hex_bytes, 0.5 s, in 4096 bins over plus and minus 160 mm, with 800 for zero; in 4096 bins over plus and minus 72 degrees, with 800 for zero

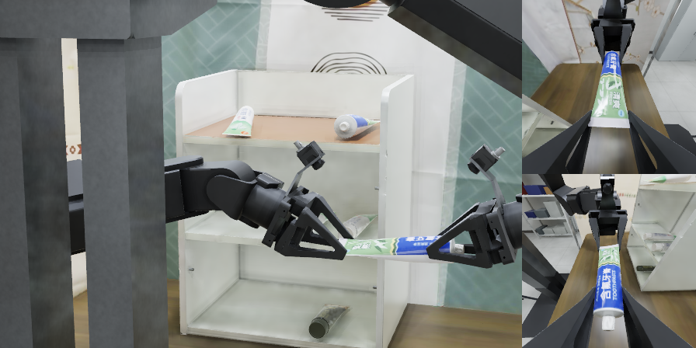R 225 314 1093, -88 36 30, 33 1 95, 36. L 105 324 1134, 87 42 -27, -30 0 -96, 50. Camera 532, 0 20 98, 100 0 0

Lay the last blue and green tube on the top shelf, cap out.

7FD8027FB7FC8037FEFFF8008008008008008004A4
